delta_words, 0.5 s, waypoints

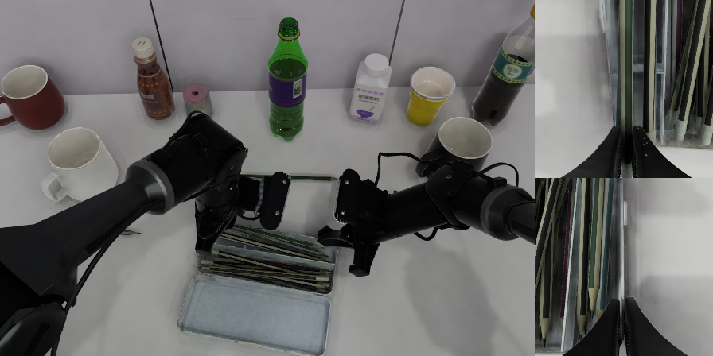R 81 680 337, -65 75 12, 19 0 98, 2. L -76 654 352, -4 99 14, -23 12 -96, 6. Camera 713, -1 84 55, 100 1 0

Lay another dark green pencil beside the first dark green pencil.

R right 0 tipaway 0 close 1 L left 8 up 9 near 3 tipnear 4 tipright 5 close 5
